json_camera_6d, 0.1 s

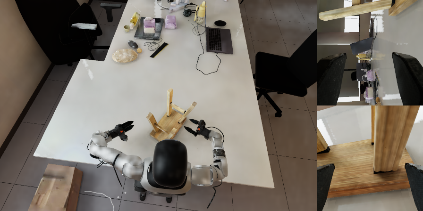R 180 111 1072, -81 -41 41, 58 -59 56, 62. L -154 109 1034, 84 -41 36, -7 57 82, 39. Camera 1057, 3 -52 -86
{"right": {"position": [0.180, 0.111, 1.072], "rotation": [-0.011, -0.693, -0.721, 0.579, -0.592, 0.560], "gripper": 0.062}, "left": {"position": [-0.154, 0.109, 1.034], "rotation": [0.536, 0.711, -0.455, -0.068, 0.574, 0.816], "gripper": 0.039}}

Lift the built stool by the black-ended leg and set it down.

{"right": {"position": [0.188, 0.102, 1.079], "rotation": [-0.021, -0.699, -0.714, 0.576, -0.592, 0.563], "gripper": 0.062}, "left": {"position": [-0.160, 0.109, 1.032], "rotation": [0.536, 0.708, -0.460, -0.078, 0.584, 0.808], "gripper": 0.040}}
